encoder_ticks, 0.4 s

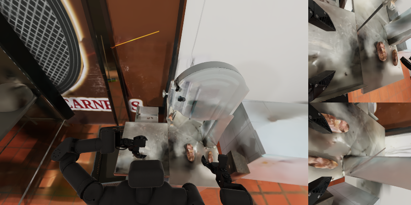R joints 46 -23 -73 -153 -70 67 5, 306 -451 615, 82 -1 -58, -1 -100 1, 108. L joints 96 123 119 -147 77 69 -13, 322 19 662, 21 -60 -77, -97 0 -25, 102. Camera -72 -46 1602, 67 3 -74, 4 -100 0
2568,1785,1214,310,1255,2814,2103,108,3143,3451,3405,379,2926,2838,1901,102

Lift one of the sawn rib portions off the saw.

2612,1789,1231,312,1109,2794,1882,108,3143,3451,3405,379,2926,2838,1901,103
